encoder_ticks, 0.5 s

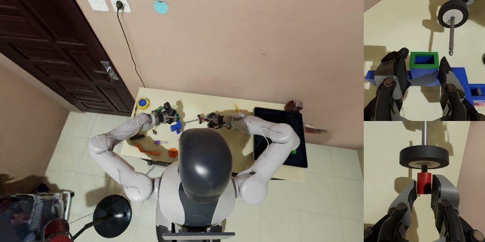R joints -151 50 116 -95 -57 6 -30, 457 -107 94, 28 81 -51, 69 20 70, 20. L joints -5 -37 30 -93 14 -26 11, 463 98 125, 31 -86 -40, -91 -38 13, 39. Camera 26 56 1227, 34 1 -94, -1 -100 -1
326,2622,3363,969,1403,2114,1711,20,1990,1626,2392,995,2204,1754,2178,39

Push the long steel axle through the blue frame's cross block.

326,2622,3363,970,1403,2115,1712,0,2059,1591,2345,1090,2351,1698,2339,0
